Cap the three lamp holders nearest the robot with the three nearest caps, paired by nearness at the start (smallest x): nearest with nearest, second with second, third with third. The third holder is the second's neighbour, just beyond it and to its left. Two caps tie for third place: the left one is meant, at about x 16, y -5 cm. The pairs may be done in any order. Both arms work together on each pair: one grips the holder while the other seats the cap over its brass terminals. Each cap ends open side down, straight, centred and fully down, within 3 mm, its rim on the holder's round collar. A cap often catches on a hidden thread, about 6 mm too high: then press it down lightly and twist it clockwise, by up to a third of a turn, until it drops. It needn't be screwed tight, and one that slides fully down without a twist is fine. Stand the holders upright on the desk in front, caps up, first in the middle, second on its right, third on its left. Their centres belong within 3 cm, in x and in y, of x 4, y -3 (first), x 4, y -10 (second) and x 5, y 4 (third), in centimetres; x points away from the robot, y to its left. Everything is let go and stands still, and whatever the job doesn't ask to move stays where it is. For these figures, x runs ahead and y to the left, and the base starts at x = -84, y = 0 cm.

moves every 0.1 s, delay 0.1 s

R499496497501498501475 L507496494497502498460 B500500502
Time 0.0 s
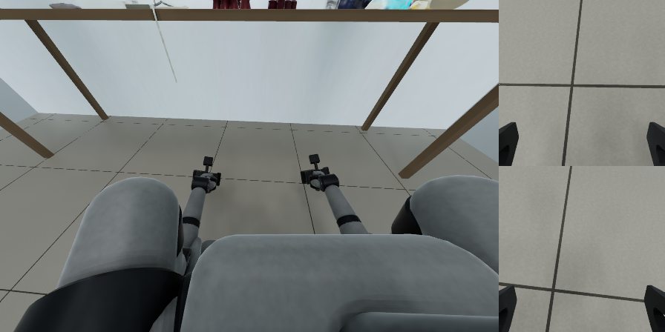C546 R588657381514565575597477502090e578604263 L445659378485567573598520501089e457604261

R498491494503495500475 L512494488495503496460
R497486493504494501486 L519488483492505494470
R498486491503495501500 L523488477490506494490
R498488493503496501500 L518490482492505496500
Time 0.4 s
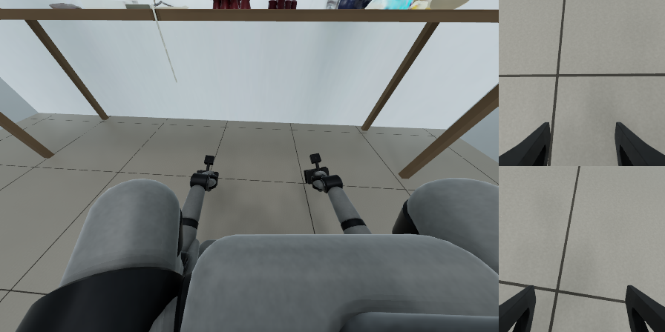C546 R587652379508562578598479506064e581604259 L452654373494574567599513495044e456605259

R498484492503494501500 L519487481491505496500
R497480488504492502500 L524481476488506495500
R497473487506491502500 L529472476489507495500
R495474485505490503500 L528471477489507495500
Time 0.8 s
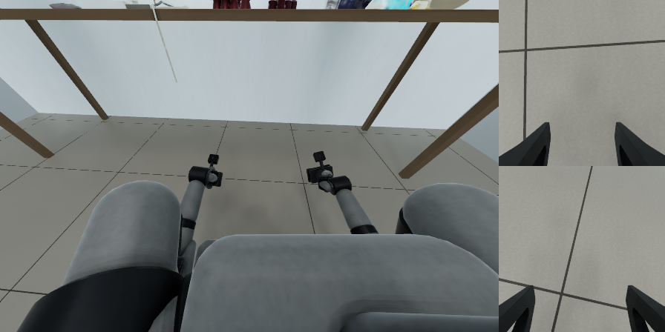C546 R586643376499557582597481514064e586604252 L461647363504583555599505486044e454604258

R493474484505489504500 L521470482490505497500
R494472485506489504500 L515468488493504499500
R493467484505489504500 L507461496497502500500
R491462484504488504500 L504455501
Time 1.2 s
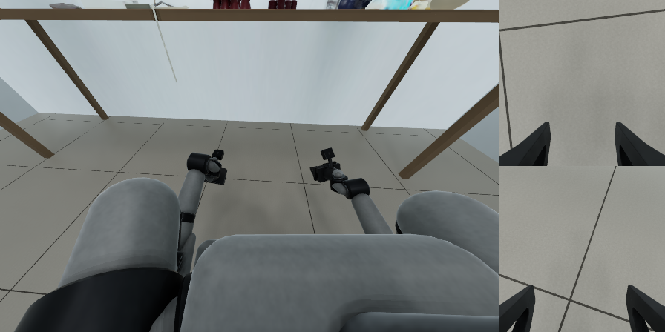C546 R585631371484549585596486526064e591602244 L470636356511589544598498479044e452602261

R491457485505488504500 L494452506503500500500
R494477490503493502500 L491471504501498502500
R493475488502493503500 L496470500
R492463486502490505500 L498462499501502500500
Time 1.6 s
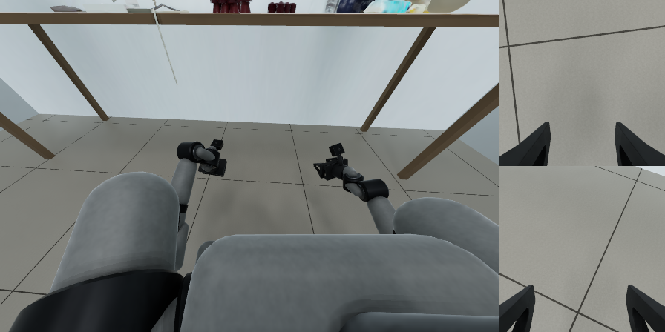C546 R582619370470543585592491537064e593597242 L468622363511587547598499479044e447595269

R497470490502493503500 L499469499498500501500
R492467492503493503500 L496467500500500501500
R492479493501495502500 L497474500498498501500
R496470490502493503500 L499469500500500500500
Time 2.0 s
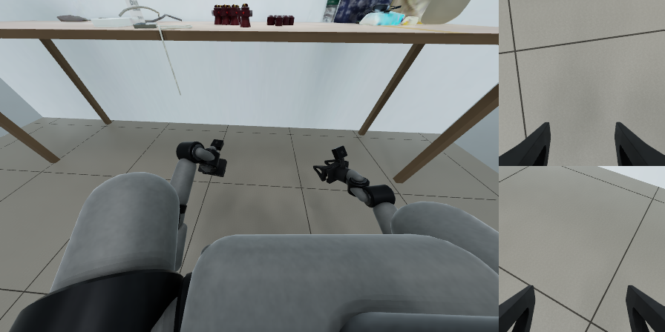C546 R578618369462538584590493543064e590597240 L465621365512587547597499477044e443595272

R496478492501494502500 L499475500498498501500
R496469490501493503500 L499469500499500500500
R494479493500495502500 L499476500498499501500
R496469492502494502500 L499468500
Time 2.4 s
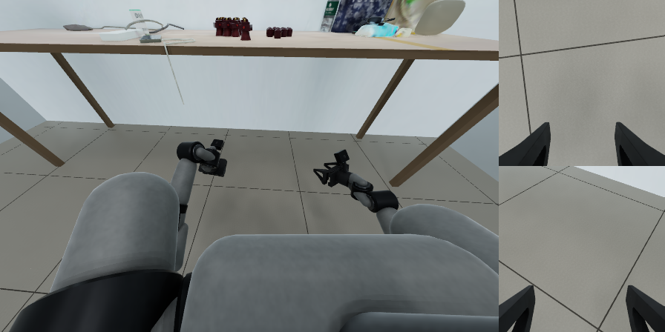C546 R578617365454535582586496550064e592595236 L466620362511587548598499479044e445594268

R494461490502492504500 L498460500501501500500
R496469492501494503500 L499468499498499500500
R495468494501495502500 L496466501500500501500
R494479494500497501500 L497475500497498502500
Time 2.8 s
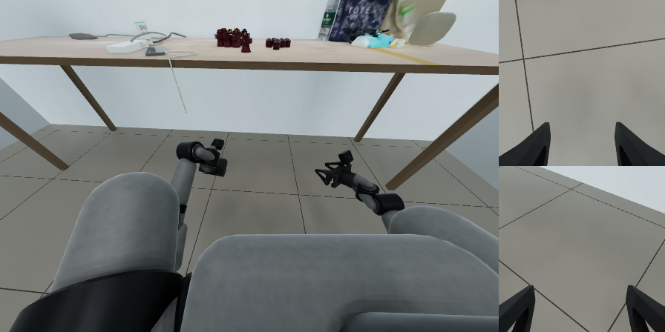C546 R578616362447532579583499556064e593594234 L467619361512587548597499478044e446593267

R496468494501496501500 L497468501500500501500
R497478495 L498475500498498501500
R496470494500496502500 L498468501500500500500
R497478496499497501500 L500475500498499501500
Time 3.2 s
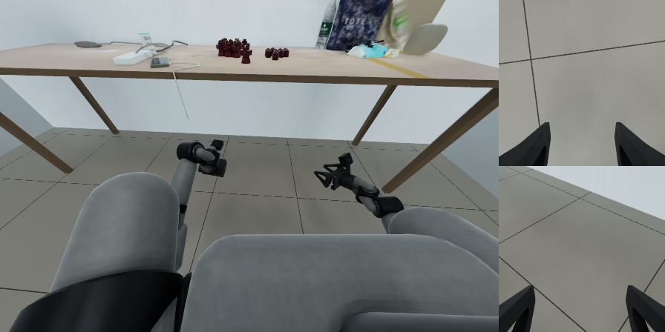C546 R575622363444530578581500558064e590598236 L464624364511587547598500478044e443597271

R496469495500496502500 L500468499
R496459496501497501500 L498460500501501499500
R497468497 L498468500499498501500
R496467498 L494466502500499502500
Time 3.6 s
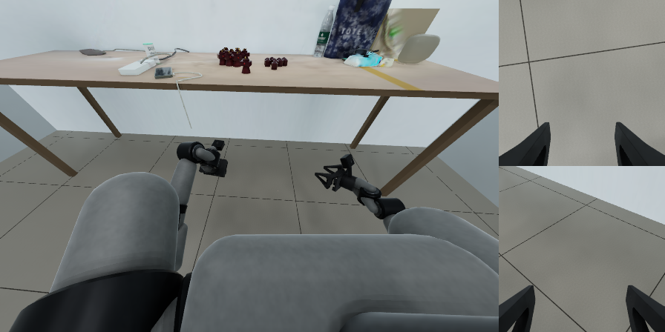C546 R578618362441528576579500561064e594597236 L467621364512587548598499478044e446596270

R495479498 L498475500498498502500
R498470498 L499468500500500500500
R498477498 L498476499498499501500
R498469499 L498469500499500500500
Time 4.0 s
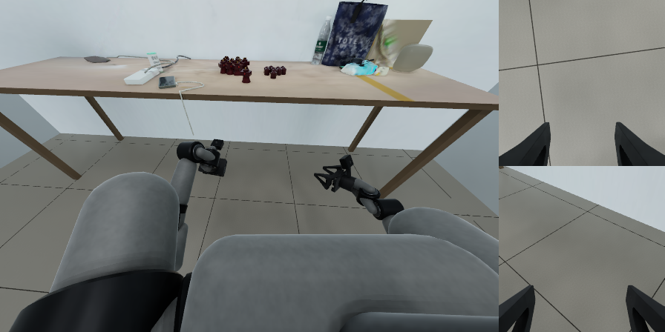C546 R579621361441528576579501562064e596598235 L469623362511587548598499479044e448597268

R497477499 L498476500498499501500
R497470499 L498468500
R497460498 L496461501501501500500
R498469499 L498468500499499501500
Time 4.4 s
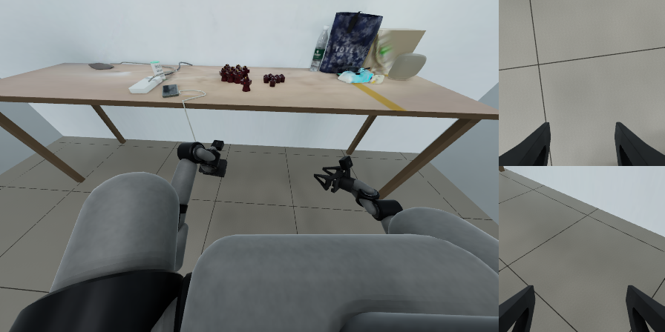C546 R577619361441528576579501561064e593596235 L467622362513588547597498478044e446596269

R497465499 L495464502501499502500
R496479498 L497474500498498502500
R498469498 L498468500500500501500
R497476499 L498475500498498501500
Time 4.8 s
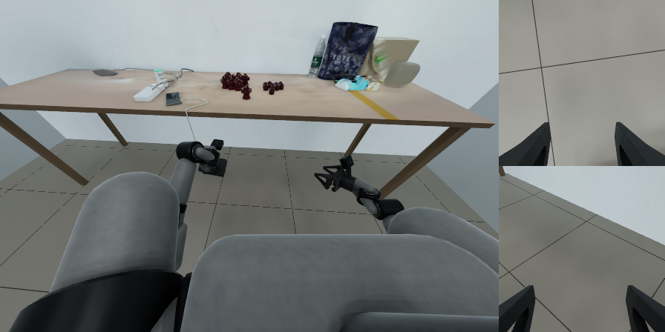C546 R573621367439528575578501563064e592597242 L463622367511587548598499480044e443596273

R498469499 L497469500500499501500
R497477499 L498476500498499501500
R497469498 L498469499498499501500
R497459498 L498460500501501500500
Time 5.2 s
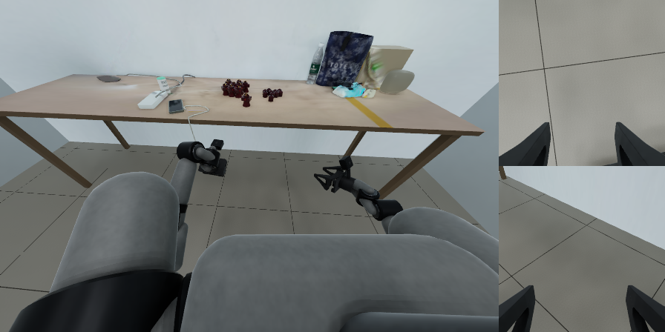C546 R576621360441528575579501562064e592595235 L465621362511588547598499479044e444594268

R497469499 L498468499498499501500
R496466499 L495466501500499501500
R496479498 L497475500498497502500
R498468499 L496469500500499501500
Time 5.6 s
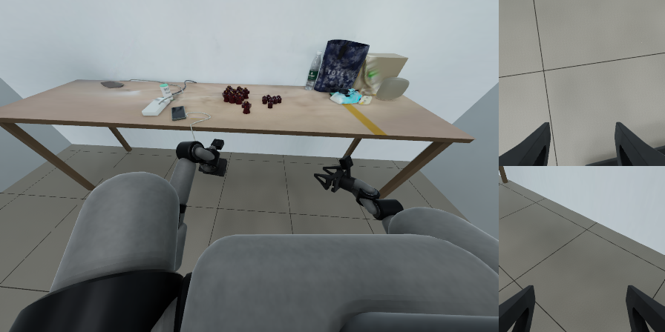C546 R578622360442528576580501560064e592598234 L467623364512587548597499477044e445598270

R498476499 L498475500498498502500
R498469499 L498470499499500501500
R497477498 L498477499497499501500
R497469498 L499468499
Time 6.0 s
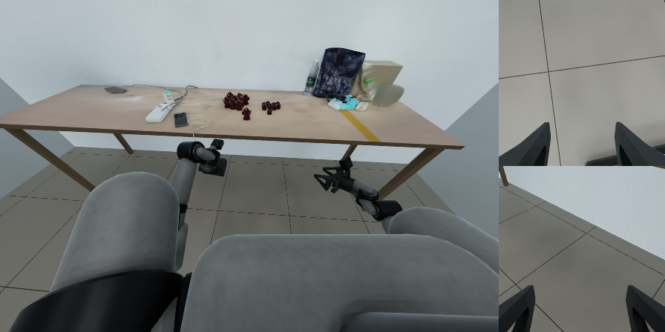C547 R578623363441528575579501562064e594598237 L467623365511587548598499479044e446597271

R497459499 L496460500501501500500
R497469499 L497468500499498502500
R496465499 L495466502500499502500
R496478498 L498474500498498502500
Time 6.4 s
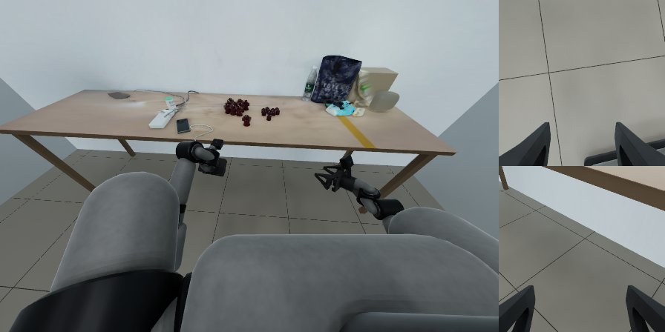C546 R579621360441528576579501561064e595596234 L469621362511587548598499478044e447595268

R498469498 L499468500499500500500
R497477499 L498476499497498501500
R497469499 L498469500499499501500
R496477498 L496477500498498502500
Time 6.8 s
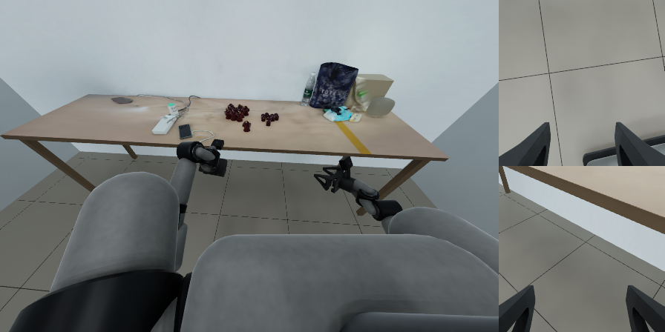C546 R577625359441528576579501561064e593599234 L466624361511587547598499478044e446598268

R497468498 L498468500498498502500
R497458499 L498460500501501500500
R497470499 L498468499498499501500
R496466499 L495466501500500501500
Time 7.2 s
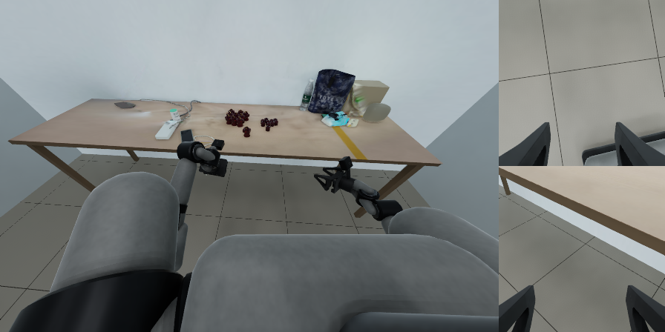C546 R580621355442528576580500561064e595597229 L470621357513587548597498477044e448596264

R497478498 L497474500498497502500
R498469498 L498468501500499501500
R497476498 L498475500498498501500
R496470498 L498469500499500500500
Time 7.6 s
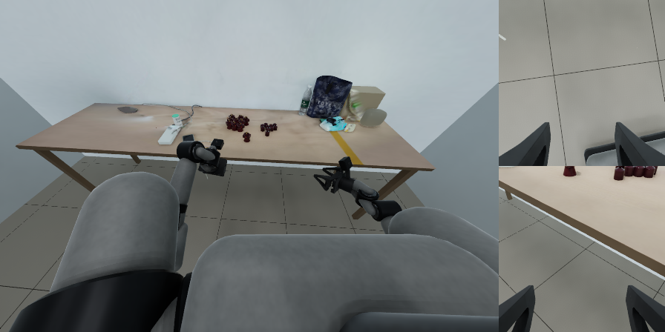C546 R580624357441528576579501561064e595598231 L469623360512587548598499478044e448597266

R496477499 L497476499498498501500
R497470499 L498468499
R497459498 L496460500501501500500
R498468498 L498470499498499501500
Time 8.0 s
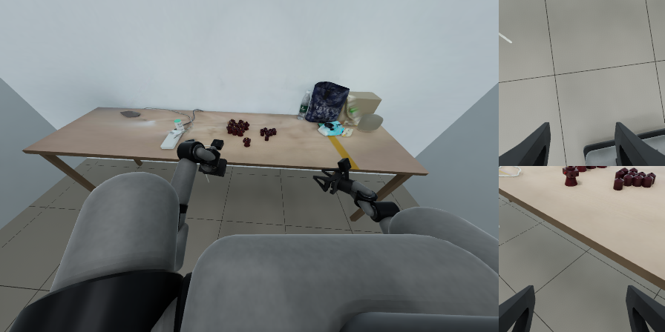C546 R577624361441529576579501561064e593598236 L467623362513587547598498478044e446597269

R496472499 L495472500497498503500
R496475498 L497469500498498502500
R497479498 L499478499498498501500
R497489498 L499488500498498501500
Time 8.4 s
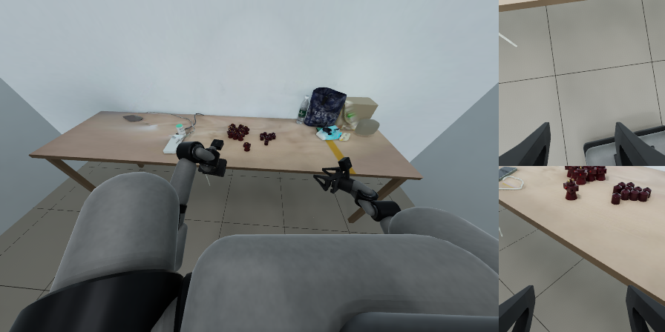C547 R577625360441528576579500561064e593600234 L466624362511587548598499479044e446599268

R497496498e503496499 L499495500e499496501
R496497499e503502499 L498501499e496503500
R497499499e503505499 L498502499e496505500
R498500499e502506499 L498502499e496505500
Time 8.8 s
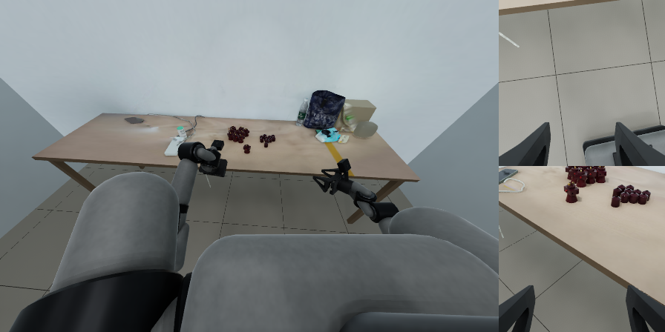C546 R577631362441528576579501561064e593603237 L467629364510588547598499480044e447602270

Re502506499 Le496505500
Re503506499 Le496506500
Re502506499 Le496506500
Re502507499 Le495506500
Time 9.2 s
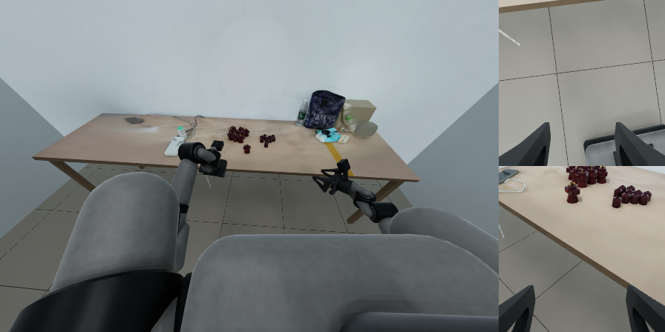C546 R577631362441528575579501562064e593603238 L466629364510588547598500480044e447602271

B505500500
B510500500
B515500500
B518501500
B519501500
B519501500
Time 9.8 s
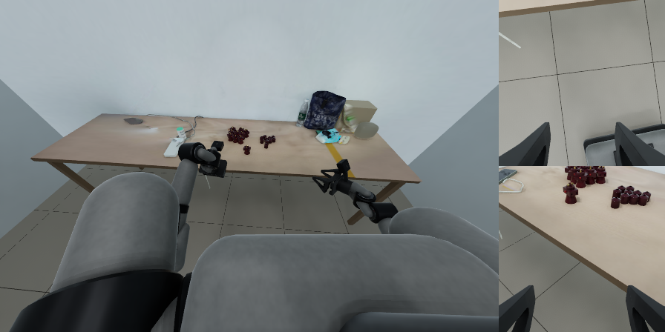C546 R575625363440528575578501562064e592597237 L465624364510588546598500480044e446596270

B519501500
B519501500
B519501500
B519502500
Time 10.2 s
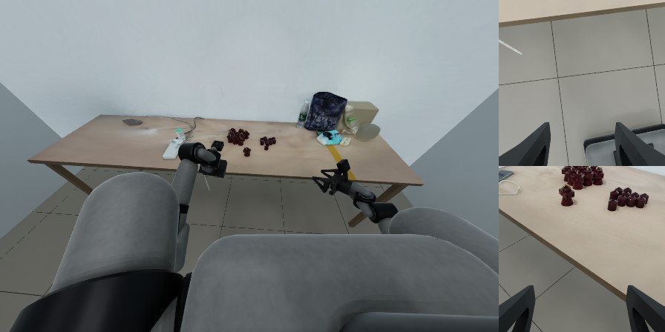C546 R577630363441528575579501562064e593602237 L467628365510588546598500480044e448601271

B519502500
B519502500
B520502500
B520502500
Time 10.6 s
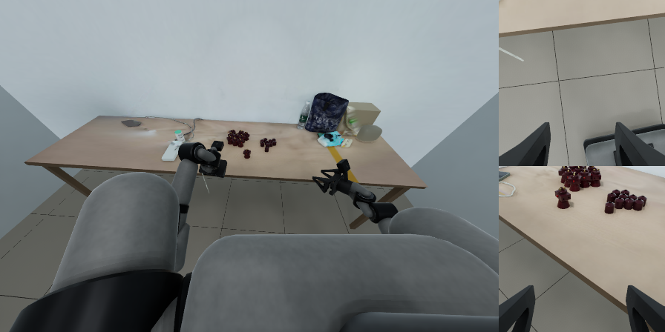C546 R577625362440528575578501562064e593597236 L466623363510588546598500480044e447596269

B519502500
B519502500
B519502500
B519501500
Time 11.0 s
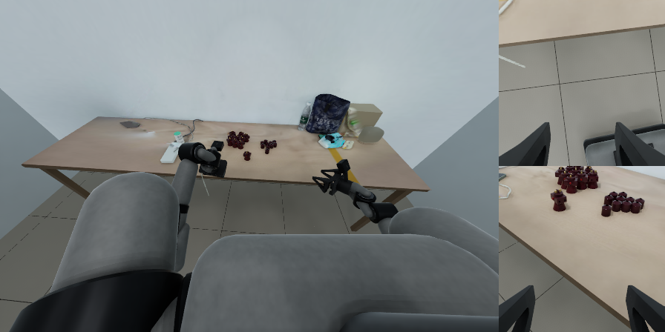C547 R579629360441528575579501562064e595601234 L469627362510588546598500480044e449600268

B519501500
B519501500
B519502500
B519502500
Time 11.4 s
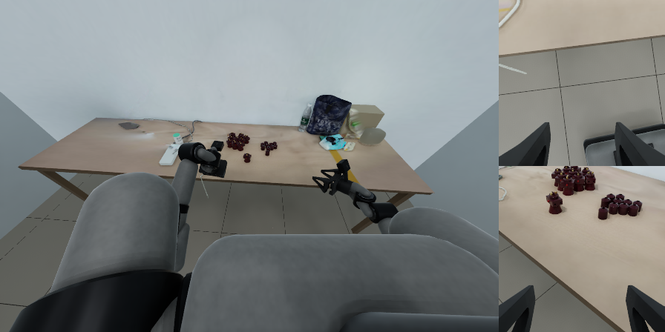C547 R578630361441528576579501561064e593602236 L468628364510588546598500479044e448601270

B519502500
B519502500
B519502500
B519502500
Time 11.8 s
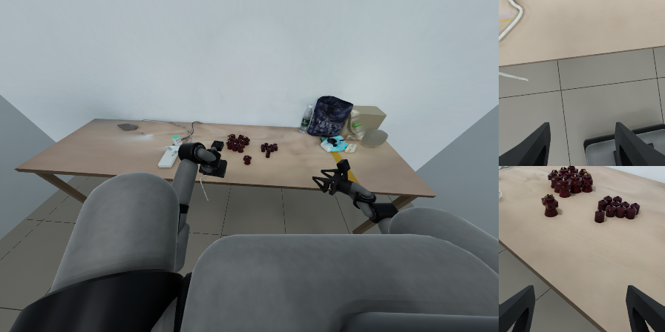C546 R579627363440528575578501562064e596599237 L469626364510588546598500480044e450598270

B519502500
B519502500
B519502500
B519501500
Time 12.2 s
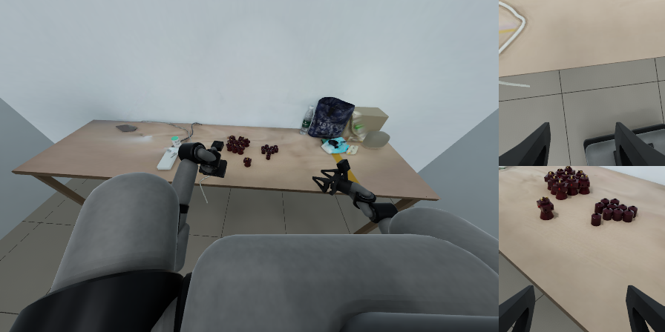C546 R575629362440528575578501562064e592601237 L464627363509588547598500481044e446600269

B519501500
B520501500
B520502500
B520502500
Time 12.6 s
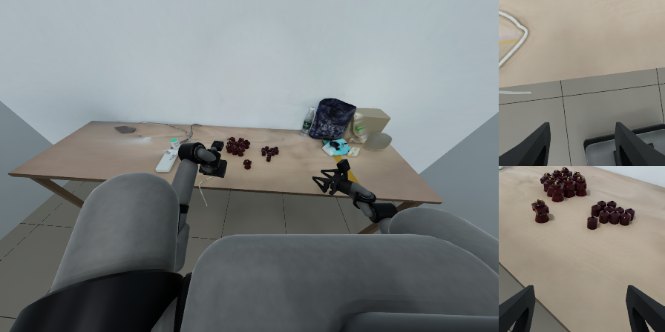C546 R580629362441528575579501562064e596601237 L469627364510588546598500480044e450600270

B519502500
B519502500
B519502500
B519502500
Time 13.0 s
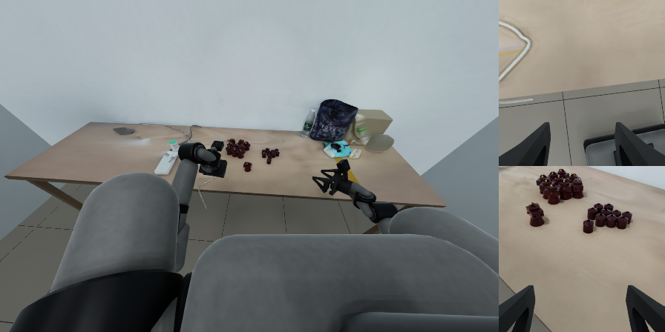C546 R577627362441528576579501561064e593599237 L467625365510588546598500479044e447598272

B519502500
B519502500
B519501500
B519501500
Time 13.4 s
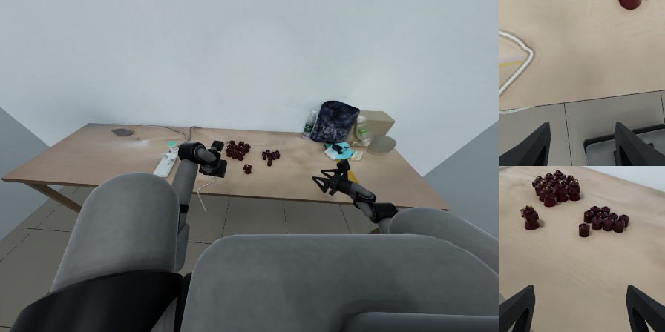C546 R576628363441528576579501561064e592599238 L466626365510588546598500479044e446598272

B519501500
B519502500
B519502500
B519502500
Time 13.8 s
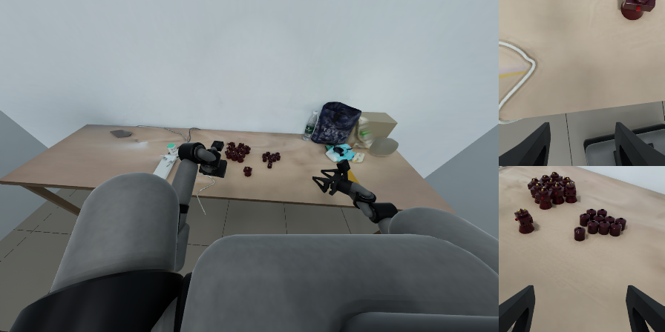C546 R579628361442528576580501561064e593600236 L468626365510588546598500479044e447599272

B519502500
B519502500
B519502500
B519502500
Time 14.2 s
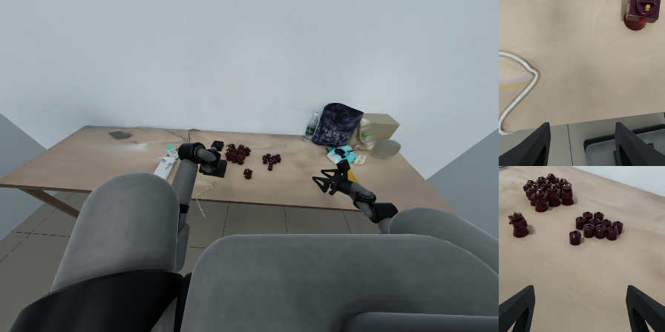C546 R578628363441528576579501561064e594600238 L468627365510588546598500480044e448599272

B519502500
B519502500
B519501500
B519501500
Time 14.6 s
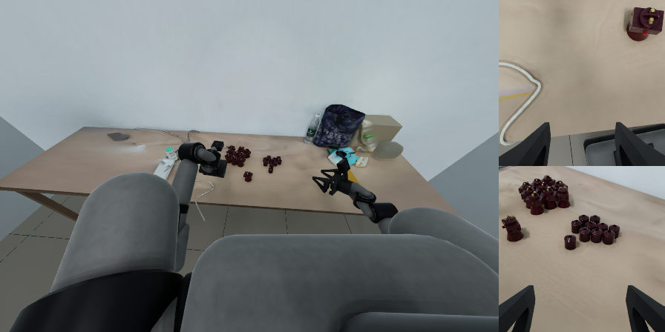C545 R579621364440528575578501562064e595593239 L468619366510588546598500480044e450592272

B519501500
B519502500
B519502500
B519502500
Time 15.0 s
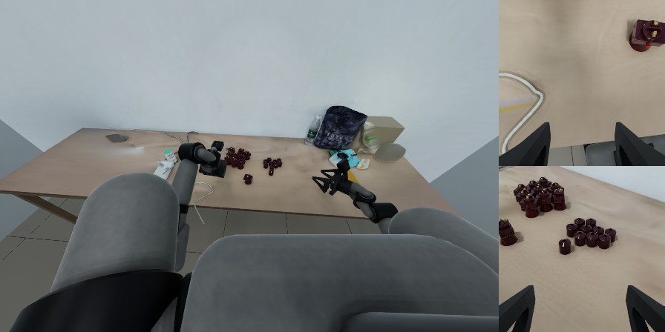C546 R577628364439528574578501563064e595599239 L467626365509588547598500481044e449598271

B519502500
B519502500
B519502500
B519502500
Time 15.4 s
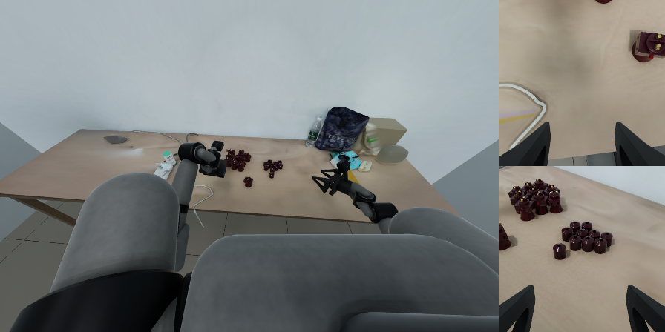C547 R578632359440528575578501562064e595604234 L467630360509588547598500481044e449603266

B519502500
B519501500
B519501500
B519501500
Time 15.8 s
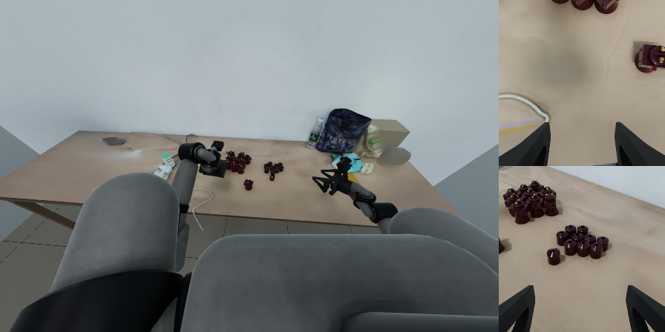C546 R578628362440528575578501563064e595599237 L467626363509588547598500481044e449598269

B520502500
B520502500
B519502500
B519502500
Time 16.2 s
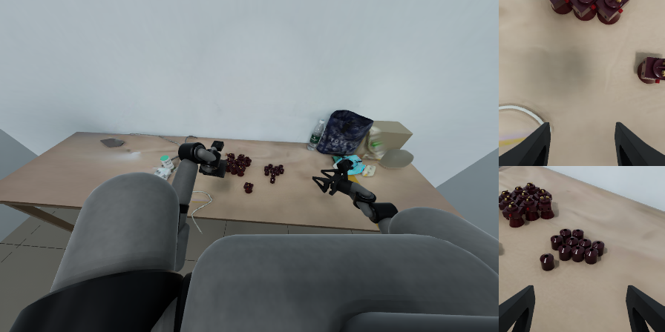C546 R575628362440528575578501562064e592599237 L465626363510588546598500480044e446599270

B519502500
B519502500
B519502500
B519502500
